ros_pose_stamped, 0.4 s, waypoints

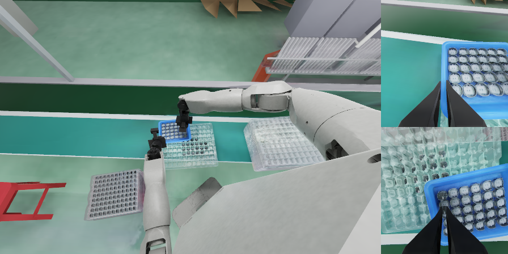R 516 -194 85, -25 23 -94, 67 74 0, 8. L 585 -32 62, 65 -40 -64, -52 -86 1, 11. Base. Head -38 63. Camera 185 10 900, 35 -27 -90, -62 -78 -1
right_pose: {position: {x: 0.5164, y: -0.1938, z: 0.0851}, orientation: {x: -0.355, y: -0.919, z: -0.061, w: 0.162}}
right_gripper: {position: 0.0079}
left_pose: {position: {x: 0.5852, y: -0.0324, z: 0.0617}, orientation: {x: 0.873, y: -0.241, z: 0.408, w: 0.119}}
left_gripper: {position: 0.0109}
base: {forward: 0.0000, left: 0.0000, turn_left: 0.000}
head: {pan: -0.660, tilt: 1.103}

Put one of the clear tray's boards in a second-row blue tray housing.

right_pose: {position: {x: 0.5139, y: -0.1928, z: 0.0774}, orientation: {x: -0.358, y: -0.918, z: -0.063, w: 0.161}}
right_gripper: {position: 0.0000}
left_pose: {position: {x: 0.5847, y: -0.0330, z: 0.0622}, orientation: {x: 0.875, y: -0.237, z: 0.405, w: 0.114}}
left_gripper: {position: 0.0035}
base: {forward: -0.0002, left: 0.0001, turn_left: -0.001}
